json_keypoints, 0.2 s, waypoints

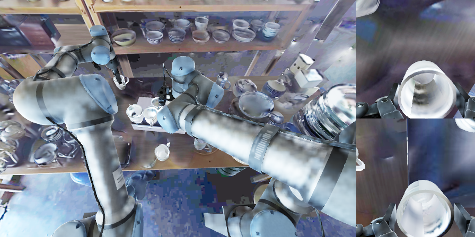R 470 -45 140, 0 0 -100, 99 -12 0, 73. L 811 334 74, 0 0 -100, 90 43 0, 68. Camera 69 -3 763, 53 -4 -85, -4 -100 2
{"right": {"points": [470.2, -45.5, 260.1, 423.3, -39.5, 140.3, 516.1, -50.8, 139.9]}, "left": {"points": [810.8, 334.3, 193.9, 850.5, 353.2, 73.9, 771.2, 315.6, 73.9]}}

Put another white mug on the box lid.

{"right": {"points": [469.7, -44.8, 281.2, 418.2, -38.7, 161.4, 520.3, -50.2, 161.0]}, "left": {"points": [807.5, 330.8, 213.1, 828.9, 341.0, 93.1, 786.3, 320.7, 93.1]}}
